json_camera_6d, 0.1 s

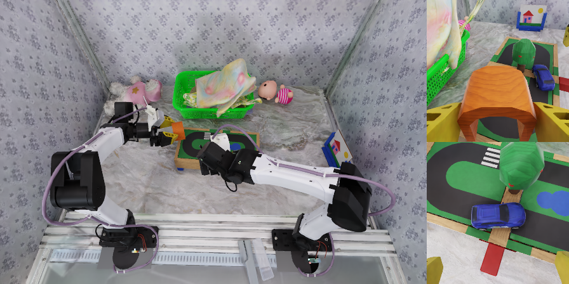R 18 62 821, -16 -12 98, 97 -19 13, 87. L -146 -46 857, 93 -4 36, 25 80 -54, 56. Camera 869, -1 -56 -83
{"right": {"position": [0.018, 0.062, 0.821], "rotation": [-0.175, -0.974, -0.143, 0.972, -0.194, 0.133], "gripper": 0.087}, "left": {"position": [-0.146, -0.046, 0.857], "rotation": [0.266, -0.596, -0.758, 0.247, 0.802, -0.544], "gripper": 0.056}}

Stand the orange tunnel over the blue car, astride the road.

{"right": {"position": [0.018, 0.058, 0.820], "rotation": [-0.162, -0.973, -0.164, 0.978, -0.181, 0.107], "gripper": 0.088}, "left": {"position": [-0.146, -0.046, 0.857], "rotation": [0.266, -0.596, -0.758, 0.247, 0.802, -0.544], "gripper": 0.014}}
